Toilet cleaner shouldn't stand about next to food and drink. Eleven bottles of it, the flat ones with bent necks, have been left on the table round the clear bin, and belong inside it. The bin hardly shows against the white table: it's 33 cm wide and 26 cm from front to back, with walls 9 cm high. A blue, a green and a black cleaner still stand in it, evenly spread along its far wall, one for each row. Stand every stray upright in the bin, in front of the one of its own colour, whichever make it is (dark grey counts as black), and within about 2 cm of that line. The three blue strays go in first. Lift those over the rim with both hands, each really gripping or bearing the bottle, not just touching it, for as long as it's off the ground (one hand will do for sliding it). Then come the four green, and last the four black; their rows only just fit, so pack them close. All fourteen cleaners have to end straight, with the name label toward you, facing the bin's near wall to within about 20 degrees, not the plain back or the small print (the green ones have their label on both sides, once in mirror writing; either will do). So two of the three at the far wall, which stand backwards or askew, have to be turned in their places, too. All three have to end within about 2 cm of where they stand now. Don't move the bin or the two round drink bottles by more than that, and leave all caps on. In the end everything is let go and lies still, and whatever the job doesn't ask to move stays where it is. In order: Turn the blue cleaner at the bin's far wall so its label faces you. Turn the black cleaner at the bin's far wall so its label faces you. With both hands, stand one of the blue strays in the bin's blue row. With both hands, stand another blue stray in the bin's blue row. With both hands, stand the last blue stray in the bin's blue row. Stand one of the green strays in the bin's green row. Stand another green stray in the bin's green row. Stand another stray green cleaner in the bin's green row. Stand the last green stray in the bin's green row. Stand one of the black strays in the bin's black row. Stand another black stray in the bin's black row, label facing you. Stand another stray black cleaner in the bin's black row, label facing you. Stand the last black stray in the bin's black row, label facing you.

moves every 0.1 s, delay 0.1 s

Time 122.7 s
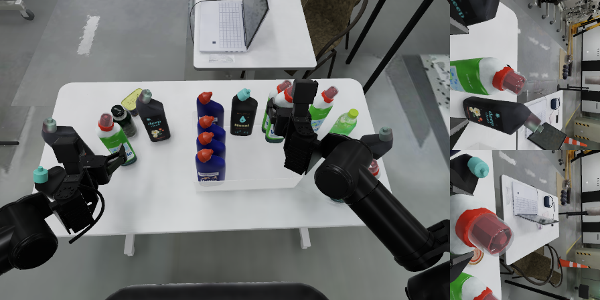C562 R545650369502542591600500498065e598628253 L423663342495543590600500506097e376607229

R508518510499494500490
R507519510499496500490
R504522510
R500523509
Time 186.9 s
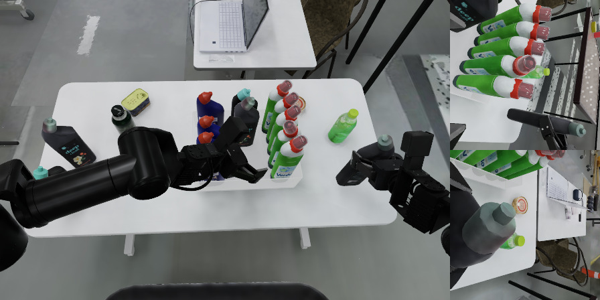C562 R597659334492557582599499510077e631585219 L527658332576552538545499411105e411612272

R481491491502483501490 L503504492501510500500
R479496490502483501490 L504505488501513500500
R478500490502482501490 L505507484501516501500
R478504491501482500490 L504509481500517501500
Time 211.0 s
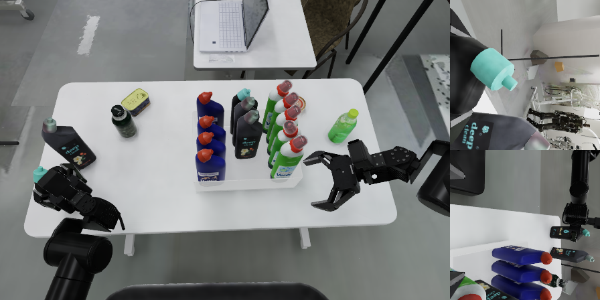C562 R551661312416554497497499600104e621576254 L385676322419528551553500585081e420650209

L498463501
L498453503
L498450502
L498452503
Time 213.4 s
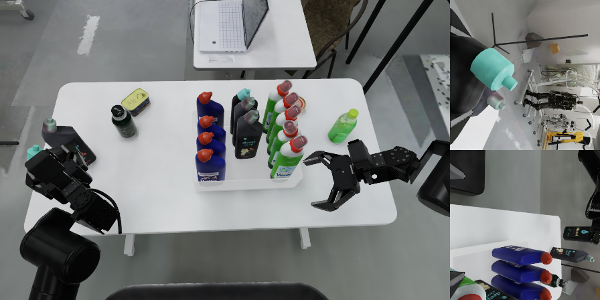C562 R551661312416554497497499600104e621576254 L401648323428527564567500574081e419650207

L539494500500510500490
L525497499500507500490
L525498499499507500490
L531495500499509500490
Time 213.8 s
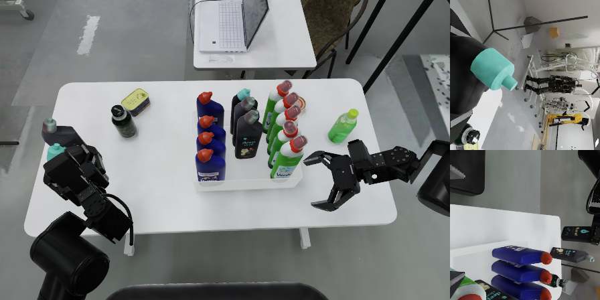C562 R551661312416554497497499600104e621576254 L412646323435527571574500567081e420650206

L539494500500511499490
L525495500500507500490e507502499
L525495500499506500490e508503501
L531494500500507500490
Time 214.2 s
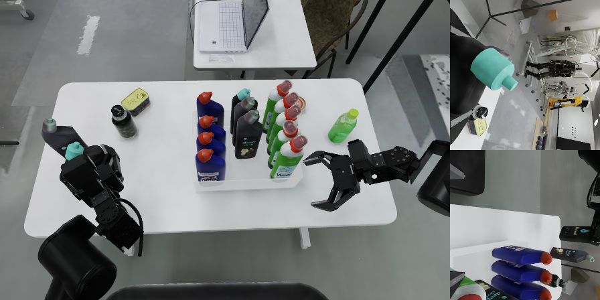C562 R551661312416554497497499600104e621576254 L423644323444527578581501559081e421650206

L539492501500510499490
L526495500500507500490
L525493500500506500490
L532492500500508500490
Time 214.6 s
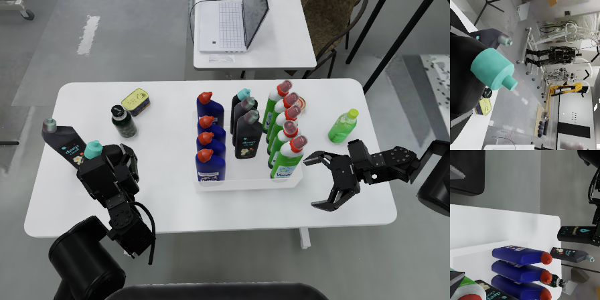C562 R551661312416554497497499600104e621576254 L435641323452527583587501550081e422651207

L539490501500510499490
L526494500500506499490
L525493500500506499490
L532492500500507500490
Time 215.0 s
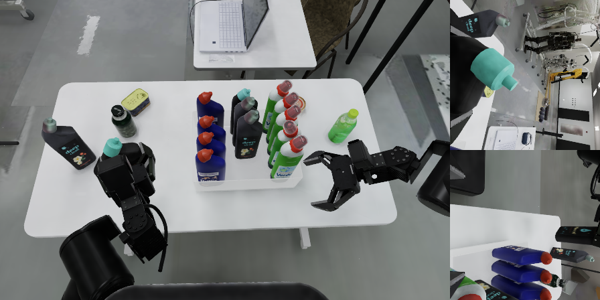C562 R551661312416554497497499600104e621576254 L447638324461528588592501540081e424652211

L539489501500509499490
L526493500500506499490
L525492500500506500490
L532492500500507500490
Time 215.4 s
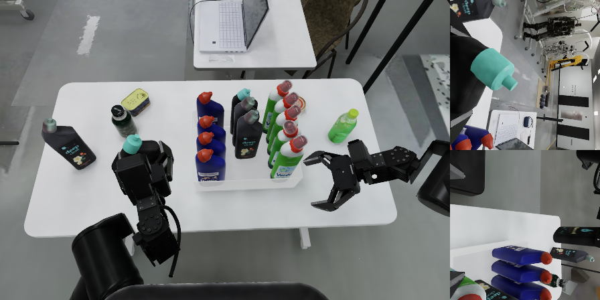C562 R551661312416554497497499600104e621576254 L458635324469528591595500532081e427652215

L539488500500509499490
L525492500500506499490
L525491500500505499490
L532491500500507500490
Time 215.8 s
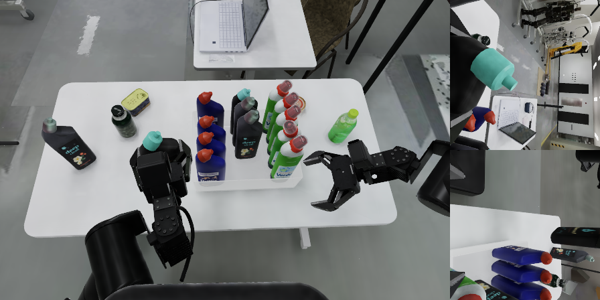C562 R551661312416554497497499600104e621576254 L469631324477528593597500524081e431653220

L540490500500509500490
L526494500500506500490
L527493500500506499490
L533493501499507500490
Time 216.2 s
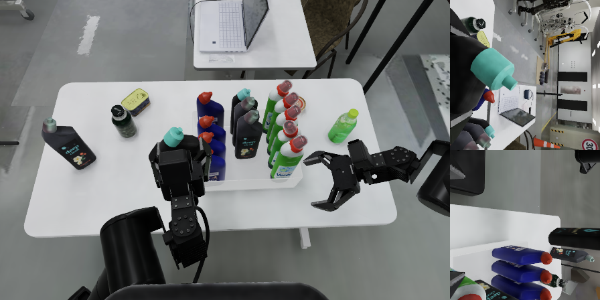C562 R551661312416554497497499600104e621576254 L480628325486527595599500515081e436653225

L540491500499509500490
L525493500500506500490
L526497502500506499490e504497514
L534500504500507500490e506496518
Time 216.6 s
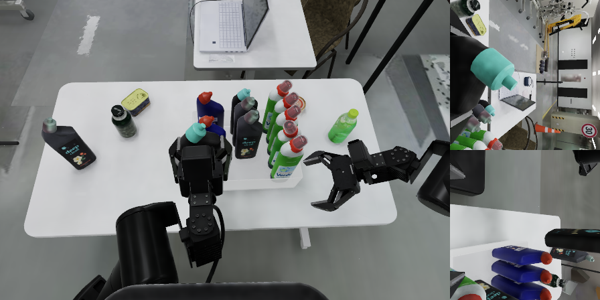C562 R551661312416554497497499600104e621576254 L492625325495527596600500506081e442652230

L540499504500509500490
L526498502500506500490
L524505505500504500490
L530513510499505500490
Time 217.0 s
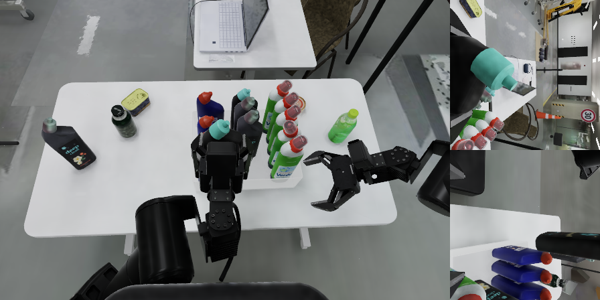C562 R551661312416554497497499600104e621576254 L503625327503527596600500497081e444651235

L534515509499507500490e499493519
L526518512500505500490e493493519
L521524515500503501490
L520529515
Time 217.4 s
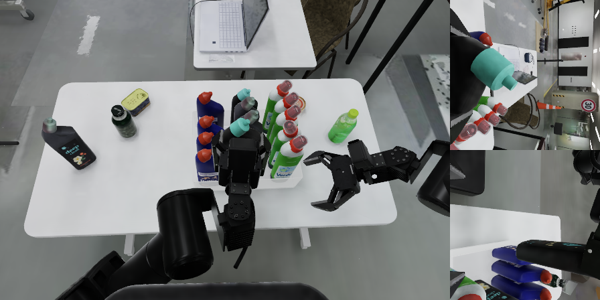C562 R551661312416554497497499600104e621576254 L514631332509527596600499490081e443649241

L514518508e495494513
L510519509500502500490e491493515
L509524515
L509533516
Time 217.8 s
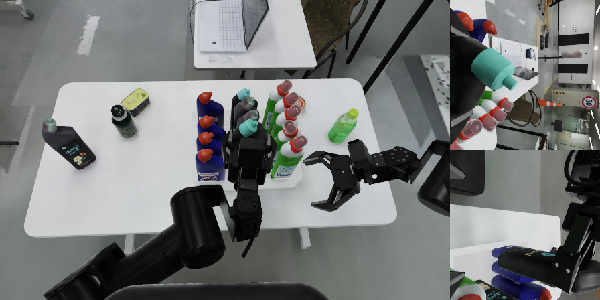C562 R551661312416554497497499600104e621576254 L519640338511527596599499489081e441647245

L507521508
L507519509e500494512
L509525514e502493514
L507533517
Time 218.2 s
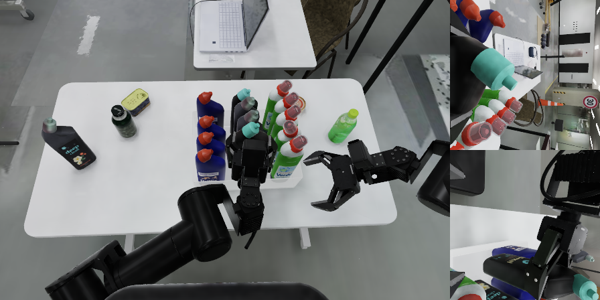C562 R551661312416554497497499600104e621576254 L522650342512527596599499488081e442646247

L507532516
L508531515499499501490
L505519508e505494510
L503516507e501494511
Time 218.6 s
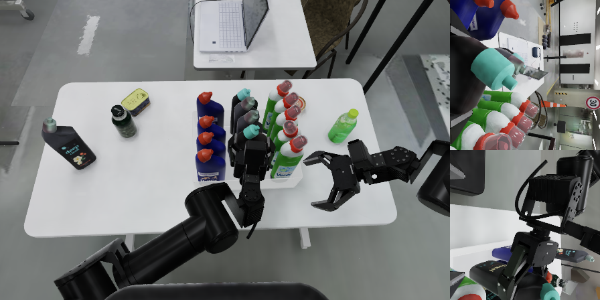C562 R551661312416554497497499600104e621576254 L523663349510528595599500489081e445645249

L502516510
L501520509
L503516505
L503512504e503496507
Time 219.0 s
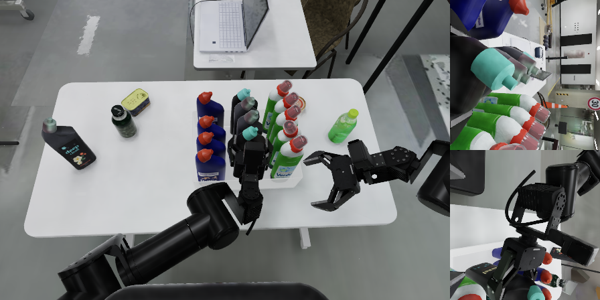C562 R551661312416554497497499600104e621576254 L523670352510528595599500489081e446644251

L502511504e501495509
L501507504
L500506503
L502507501
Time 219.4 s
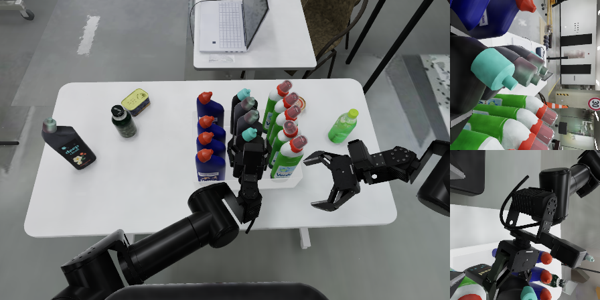C562 R551661312416554497497499600104e621576254 L523674354510528596599500490081e447642253

L503507500
L503508500e501496506
L503507499e500495507
L501502500
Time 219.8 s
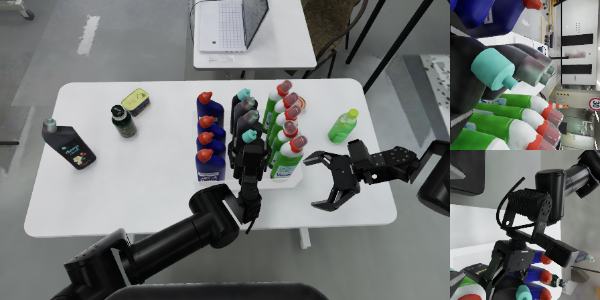C562 R551661312416554497497499600104e621576254 L524676354510528595599500489081e448642254

hold
L500501500500500500514
L500501500500500500513
L500501500500500500511
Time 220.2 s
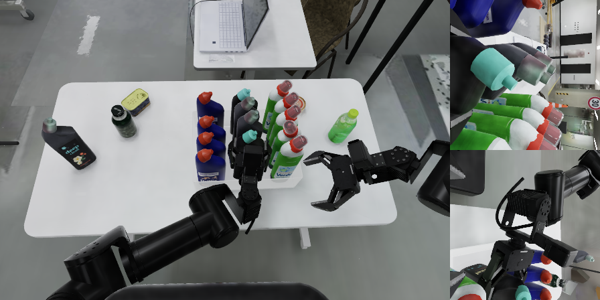C562 R551661312416554497497499600104e621576254 L524676354510527596599500489086e447641255

L500504499
L500504499
L500504499
L500503499
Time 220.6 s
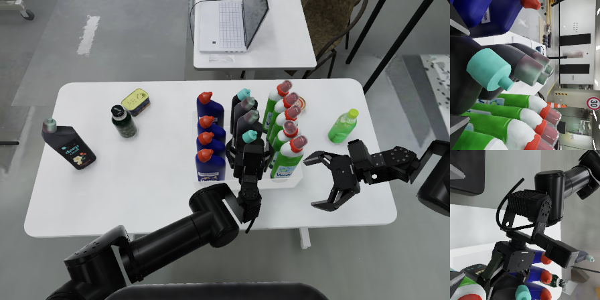C562 R551661312416554497497499600104e621576254 L524676354510527596599500489093e447641255

L500502499
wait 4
L499496493
L498492486
L498488483
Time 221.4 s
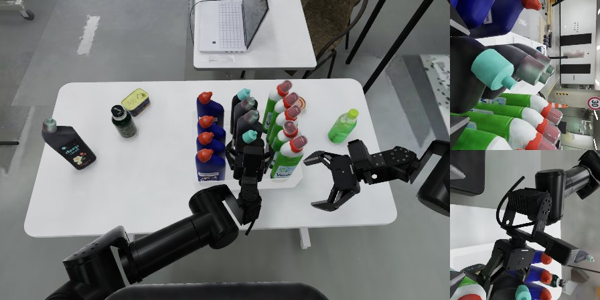C562 R551661312416554497497499600104e621576254 L523675352510527596599500489093e446642255

L498486482
L495485481499500500500
L493486481498499500500
L490488483497499500500e483497503
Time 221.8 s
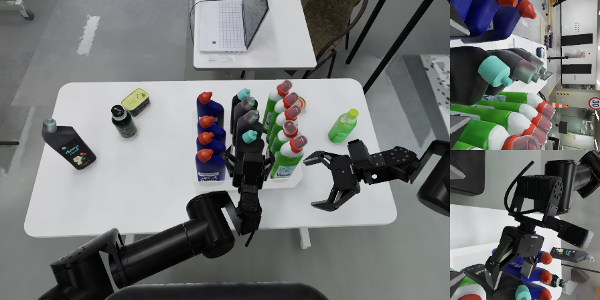C562 R551661312416554497497499600104e621576254 L522670345510529595599500490093e440643253

L490490484497499500500e484497503
L486489484497498501500
L484489481496497500500
L477489481495497500500
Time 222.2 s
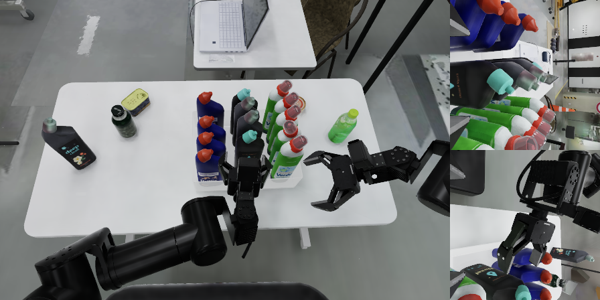C562 R551661312416554497497499600104e621576254 L517667337507534594600500492093e434642253

L471489481495496500500
L469488482496495500500
L468491487496496500500e480504483
L465493492496496500500e480505480
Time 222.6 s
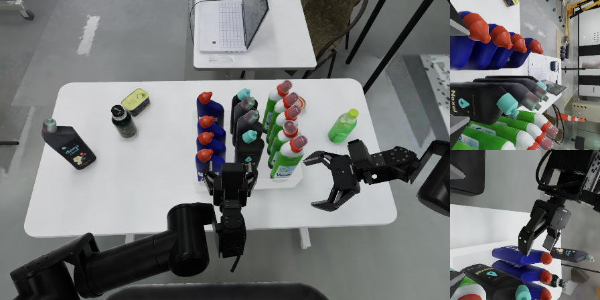C562 R551661312416554497497499600104e621576254 L507663329502541591600500498093e425642249

L462495493496494499500
L474496495498496499500
L474497500499496500512
L467498503499495500512e485501484
